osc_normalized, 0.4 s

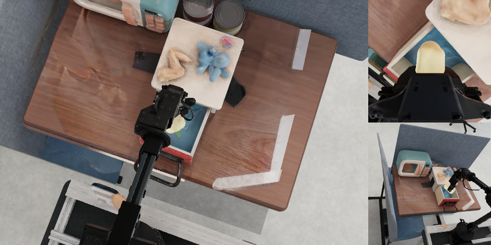R 260 17 121, 1 1 -100, 74 -67 0, 35. Camera 108 -65 1161, 14 5 -99, 35 -94 0

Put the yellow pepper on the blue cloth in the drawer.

[0.003, -0.024, -0.206, -0.004, -0.006, -0.036, 1.00]
